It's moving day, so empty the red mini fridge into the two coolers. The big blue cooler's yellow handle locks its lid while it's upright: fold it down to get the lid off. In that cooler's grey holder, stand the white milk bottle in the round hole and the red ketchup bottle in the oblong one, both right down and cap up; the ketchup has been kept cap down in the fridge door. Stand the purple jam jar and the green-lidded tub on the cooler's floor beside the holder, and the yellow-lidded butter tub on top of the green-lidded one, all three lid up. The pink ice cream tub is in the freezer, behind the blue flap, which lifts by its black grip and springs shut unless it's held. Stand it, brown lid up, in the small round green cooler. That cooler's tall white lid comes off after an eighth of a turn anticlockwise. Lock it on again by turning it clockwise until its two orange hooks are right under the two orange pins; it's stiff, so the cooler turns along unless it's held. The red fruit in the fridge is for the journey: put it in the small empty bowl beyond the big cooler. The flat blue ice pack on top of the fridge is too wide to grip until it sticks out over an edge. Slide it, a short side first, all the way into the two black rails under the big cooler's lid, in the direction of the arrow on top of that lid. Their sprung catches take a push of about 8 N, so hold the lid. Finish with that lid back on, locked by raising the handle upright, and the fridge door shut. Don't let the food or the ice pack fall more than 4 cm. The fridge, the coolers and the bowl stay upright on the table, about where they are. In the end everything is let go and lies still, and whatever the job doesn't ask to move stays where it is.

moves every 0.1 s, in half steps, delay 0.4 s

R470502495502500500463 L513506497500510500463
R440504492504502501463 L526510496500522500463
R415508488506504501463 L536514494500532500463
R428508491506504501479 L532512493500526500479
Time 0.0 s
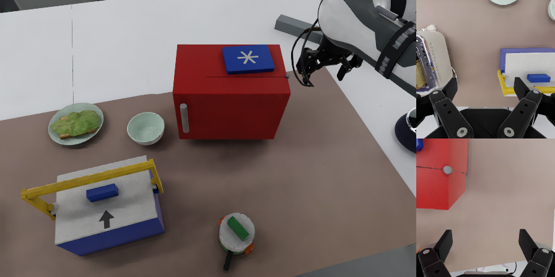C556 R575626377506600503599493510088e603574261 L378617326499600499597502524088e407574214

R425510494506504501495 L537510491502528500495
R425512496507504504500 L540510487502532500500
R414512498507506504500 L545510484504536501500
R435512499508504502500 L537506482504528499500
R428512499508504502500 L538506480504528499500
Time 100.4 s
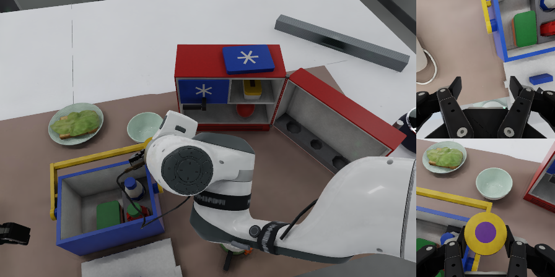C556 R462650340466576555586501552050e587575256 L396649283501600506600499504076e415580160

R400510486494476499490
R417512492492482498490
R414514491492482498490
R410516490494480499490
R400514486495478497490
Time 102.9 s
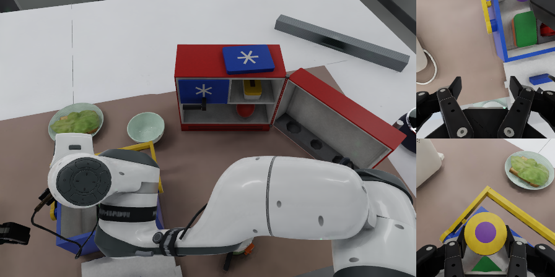C556 R410658323448577537556498583050e557598272 L396649283501600506600499504076e415580160

R505594495
R506582493
R508564494
R507552496
R507542496
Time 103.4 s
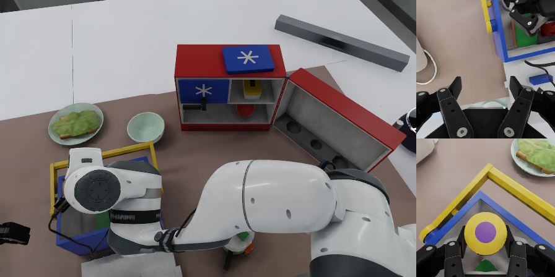C556 R409678324448578535555500583050e553603275 L396649283501600506600499504076e415580160

R507536498
R507532496
R507526496
R507522496
R507516496
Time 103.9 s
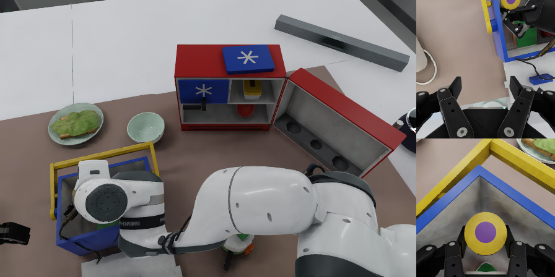C556 R409689324448578535555499583050e550607276 L396649283501600506600499504076e415580160

R507516498
R507518498
R507518498
R507514496
R507508496
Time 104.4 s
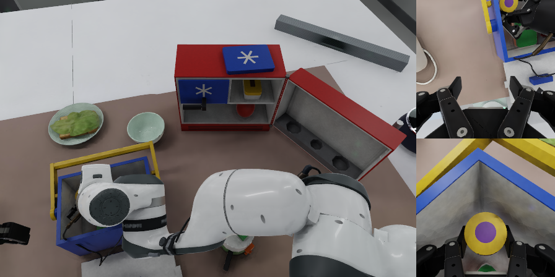C556 R409693324448578535555499583050e549609276 L396649283501600506600499504076e415580160

R507504496
R507500498
R507500498
R509502496
R509502496
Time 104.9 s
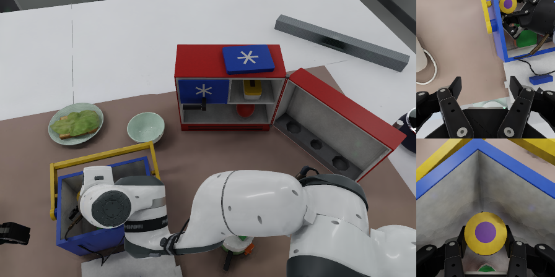C556 R409695324448578535555499583050e549610276 L396649283501600506600499504076e415580160

R509498496
R507494498
R506492499
R506492499
R506494501
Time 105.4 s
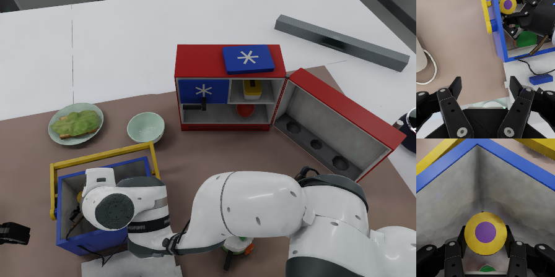C556 R409696323447577536556500583050e549610276 L396649283501600506600499504076e415580160

R504498501
hold
hold
hold
hold
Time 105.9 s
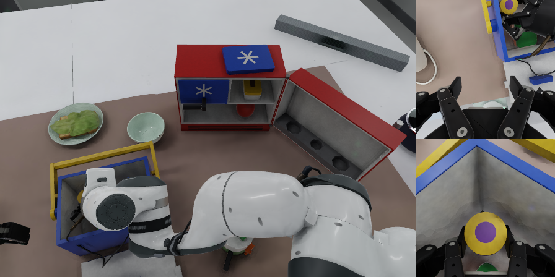C556 R410695323447577536556500583050e549609275 L396649283501600506600499504076e415580160

hold
hold
R498502501500500498514
R498502501500500498512
R498502501500500498512
R498500501500500500508
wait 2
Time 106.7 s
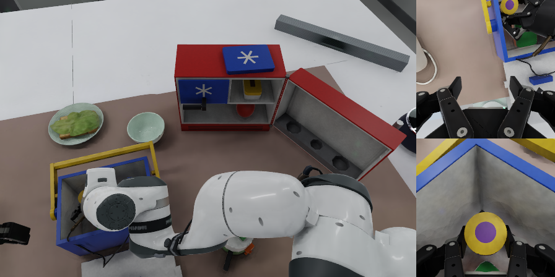C556 R410695323447577536556500583054e549608275 L396649283501600506600499504076e415580160

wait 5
R505478495
R511452488
R515422487
R521402489
R525396490
R532398487
R542406490497500495516
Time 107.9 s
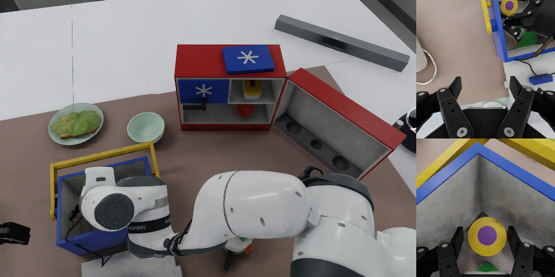C556 R409690323446576537556500583062e551606275 L396649283501600506600499504076e415580160

R549410491497502495516
R571434503501508496515
R591458514505514497500
R608478522504520499500
R592492518504518499500
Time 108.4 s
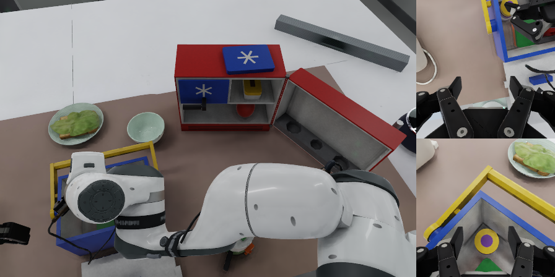C556 R411668323447575539558499581076e557598272 L396649283501600506600499504076e415580160

R596496521506520501500
R598496522508522502500
R605496525510524502500
R588496517507520504500
R592494518507520504500
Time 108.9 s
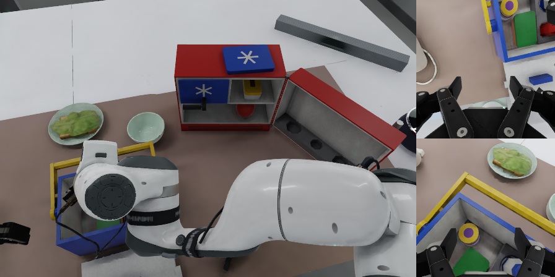C556 R424661328452574547566496575078e564590268 L396649283501600506600499504076e415580160

R596494521509520504500
R605494525509522504500
R590496518507518504500
R594494519507518504500
R598494520509520504500
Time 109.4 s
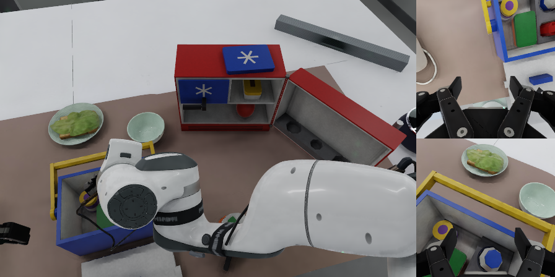C556 R437660334458570558576492565078e571584264 L396649283501600506600499504076e415580160

R605494523509522504500
R589496515507518504500
R591496516507518504500
R596494519509518504500
R603496525511520507500
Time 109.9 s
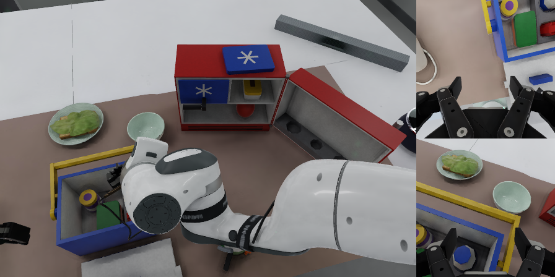C556 R452659341464565567583490554078e578580260 L396649283501600506600499504076e415580160

R588496517509516506500
R592496518509514506500
R596496521509516506500
R604496527511518507500
R590498520507514506500
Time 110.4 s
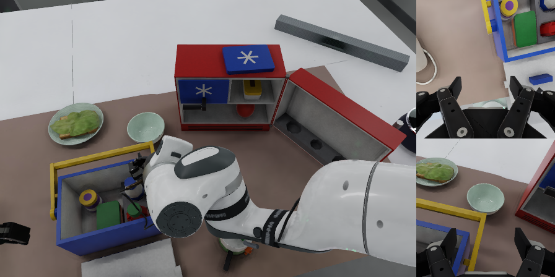C556 R466657347471559575589489543078e584577257 L396649283501600506600499504076e415580160

R592498520507514506500
R595498523508514508500
R603498527510516509500
R588500519508514508500
R590500520509512506500
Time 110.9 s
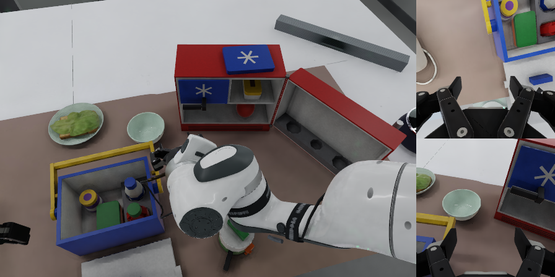C556 R479656353477553582593488534078e589574254 L396649283501600506600499504076e415580160

R594498521509512506500
R603498527510514509500
R588500519508512508500
R588500519508512508500
R592500520510512509500
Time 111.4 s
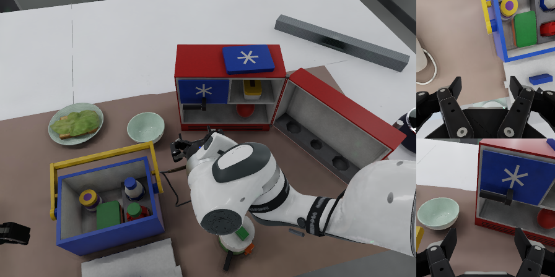C556 R493655360483545588597490524078e594573253 L396649283501600506600499504076e415580160

R599500524512514509500
R586502517508510508500
R586502517508510508500
R590500520510510509500
R599500526512510509500
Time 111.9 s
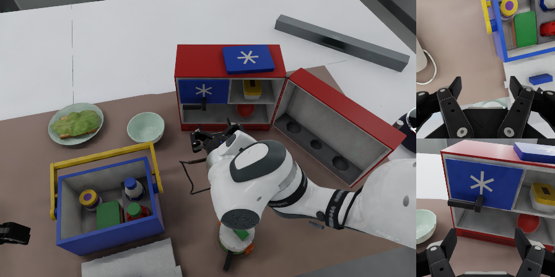C556 R508654368489537592599492515078e598572251 L396649283501600506600499504076e415580160

R584504518508508508500
R586506521508508508500
R583504522508508508500
R581504522508508508500
R575506520506508508500
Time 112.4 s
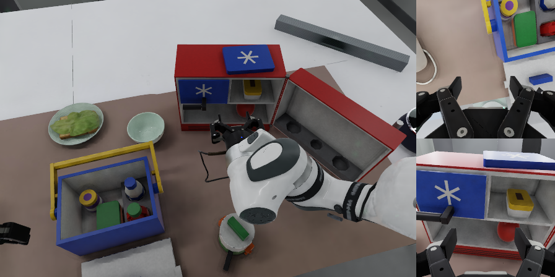C556 R522654375494528596600495508078e600572251 L396649283501600506600499504076e415580160

R556506507505504505500
R537510509
R524512512
R519514515
R516518518
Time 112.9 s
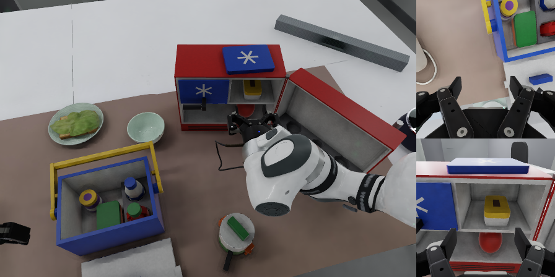C556 R533653382498522598600499502078e602572251 L396649283501600506600499504076e415580160

R512520519
R507522522
R504524526
R502526527
R502526525493500502500
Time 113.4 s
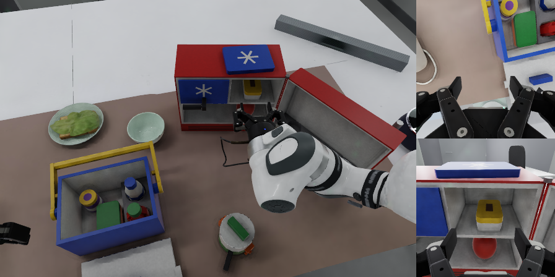C556 R536653384498520598600499502078e602572252 L396649283501600506600499504076e415580160

R501526521493500502500
R501524515493500502500
R500522510493498502500
R500522508493498502500
R502520507493498502500
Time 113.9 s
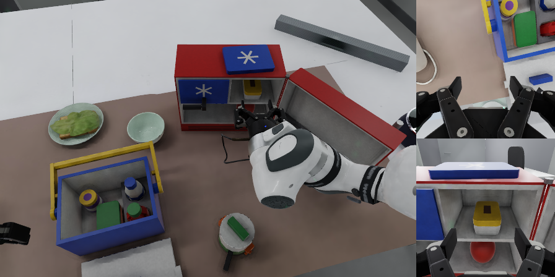C556 R536653387499519598600499501078e601572253 L396649283501600506600499504076e415580160

R502520507493498502500
R501518506
R499512506
R497508503
hold
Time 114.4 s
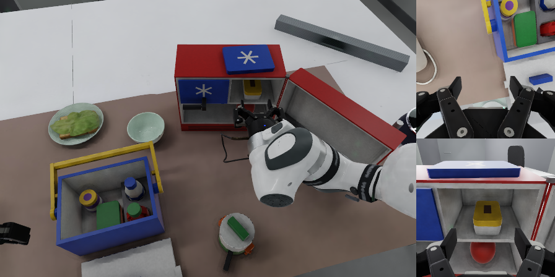C556 R537654387499520598600499501078e600572254 L396649283501600506600499504076e415580160

hold
hold
hold
R500496498
hold
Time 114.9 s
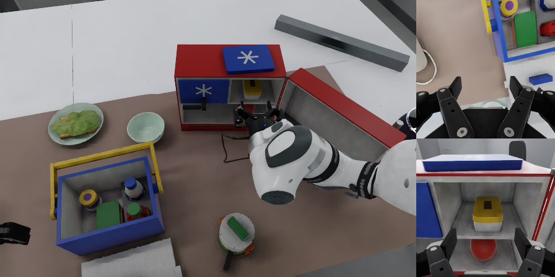C556 R536656388498522597600500502078e599573255 L396649283501600506600499504076e414579160

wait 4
R502500511 L524498520498498500500
R502504525 L546498538498496500500
R503508540 L567496555496494499500
R501512539 L561494554496494501500
R498518543 L564494559495494503500
R496520542 L565494563496492501500
R495520544 L572494569494490501500
R497518538 L560494558496492501500
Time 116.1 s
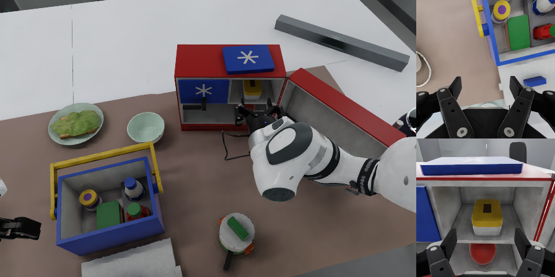C556 R537655391498522598600500502078e599573257 L404649287502600507600498504076e414578163

R496516540 L562494560494492501500
R496516540 L567494564496492501500
R495516544 L574494567496492499500
R495516538 L562496558496492499500
R494516540 L564498559496492499508
